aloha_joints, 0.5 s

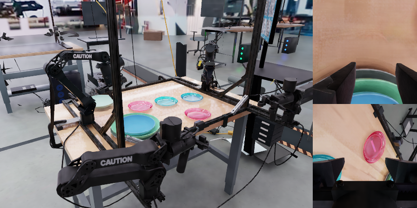R joints 39 39 36 -47 -6 86, -152 -304 161, -47 47 -74, -54 52 67, 80. L joints 6 55 47 -69 4 -88, 1 284 132, -5 -23 -97, 7 -97 22, 34. Camera -1100 775 611, 75 -53 -41, -57 -82 0
[0.101, 0.968, 0.820, -1.196, 0.069, -1.540, 0.43, 0.678, 0.676, 0.631, -0.815, -0.099, 1.501, 1.00]

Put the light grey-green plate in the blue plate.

[0.098, 0.987, 0.678, -1.064, -0.219, -2.067, 0.43, 0.678, 0.676, 0.631, -0.815, -0.099, 1.501, 1.00]
